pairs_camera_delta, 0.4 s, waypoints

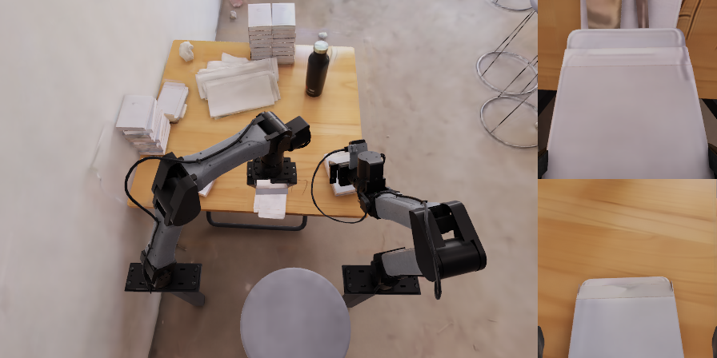R 243 -55 1013, -16 -48 87, 98 -18 8, 98. L 7 14 915, 0 50 87, 100 -2 1, 86. Camera 956, -1 -47 -88

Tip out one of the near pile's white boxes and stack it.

R: position x=+0 y=+0 z=+0 rotation rx=+0.0 ry=+0.0 rz=-0.1 | L: position x=+0 y=-9 z=-12 rotation rx=+2.6 ry=+0.4 rz=-0.4 grip=-2
